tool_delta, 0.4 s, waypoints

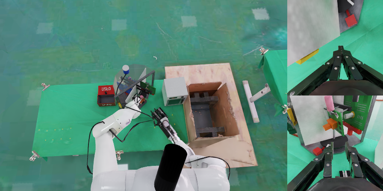R 66 1326 417, -53 18 83, 84 0 54, 27. L -123 1337 419, -15 95 28, 80 28 -52, 0. Camera 1468, -1 93 38, 100 1 0

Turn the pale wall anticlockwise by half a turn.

R498499500500500500501 L502441431482496454500
